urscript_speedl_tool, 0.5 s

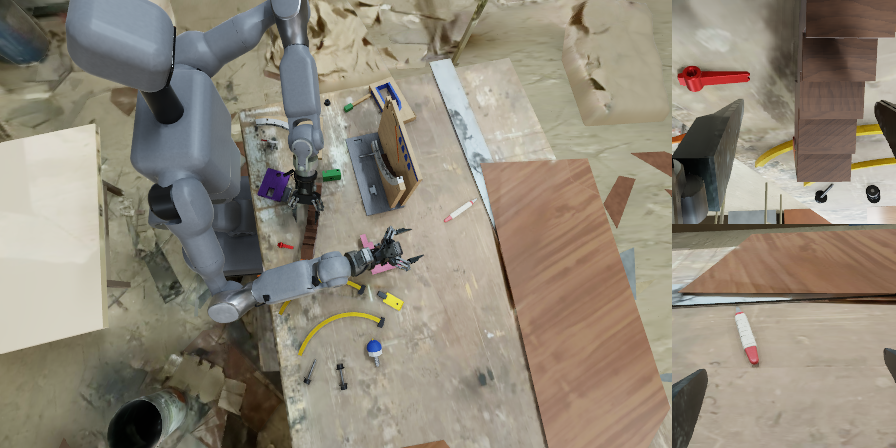R 265 934 195, 90 29 33, 35 -1 -94, 88. L -99 1003 284, -6 81 -59, 99 -1 -12, 66. Camera 1088, 1 96 26, 100 -1 0

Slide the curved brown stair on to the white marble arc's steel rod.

speedl(in_tool([0.000, 0.000, 0.000, 0.00, 0.00, 0.00]), a=5) # right
rq_move(0) # right
speedl(in_tool([-0.010, 0.029, 0.072, 0.00, -0.01, -0.02]), a=5) # left
rq_move(66) # left
